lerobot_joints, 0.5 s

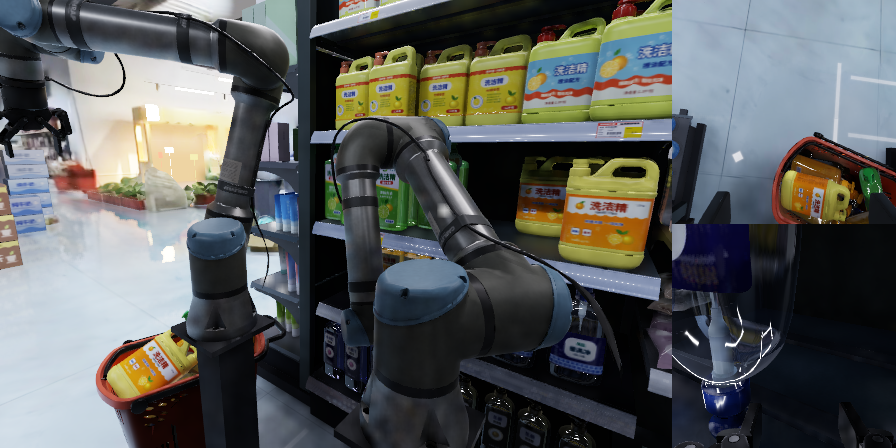R joints -40 -146 -144 -8 -19 -62, 521 -212 214, 83 -49 26, 51 86 -1, 54. L joints 50 -75 -100 -85 73 41, -184 667 530, 7 36 -93, 99 10 12, 88. Camera -396 -396 538, 77 60 -21, 61 -79 0
{"right_j1.pos": -40.0, "right_j2.pos": -146.0, "right_j3.pos": -143.5, "right_j4.pos": -7.6, "right_j5.pos": -18.7, "right_j6.pos": -61.9, "right_grip.pos": 62, "left_j1.pos": 50.0, "left_j2.pos": -74.9, "left_j3.pos": -100.1, "left_j4.pos": -84.9, "left_j5.pos": 73.0, "left_j6.pos": 41.0, "left_grip.pos": 100}

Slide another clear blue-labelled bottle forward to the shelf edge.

{"right_j1.pos": -42.1, "right_j2.pos": -140.6, "right_j3.pos": -141.6, "right_j4.pos": -30.4, "right_j5.pos": -23.9, "right_j6.pos": -44.8, "right_grip.pos": 62, "left_j1.pos": 50.0, "left_j2.pos": -74.9, "left_j3.pos": -100.1, "left_j4.pos": -84.9, "left_j5.pos": 73.0, "left_j6.pos": 41.0, "left_grip.pos": 100}
